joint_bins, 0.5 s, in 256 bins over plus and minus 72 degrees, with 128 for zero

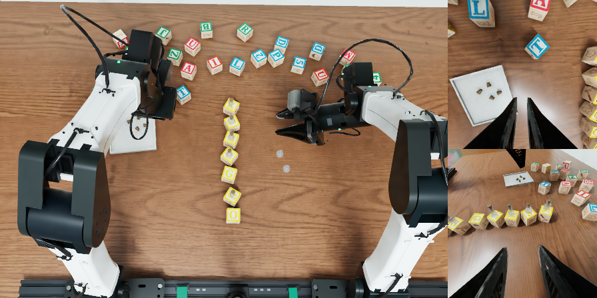R joints 1 117 69 -34 -64 -80, 368 -99 80, 5 89 -46, 100 -8 -3, 40. L joints -10 109 79 -46 4 -1, 399 174 85, 23 -10 -97, -17 -98 6, 16. Camera 20 42 877, 34 -1 -94, 0 -100 2

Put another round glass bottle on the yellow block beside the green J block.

107 111 91 130 127 108 110 143 155 164 87 141 84 47
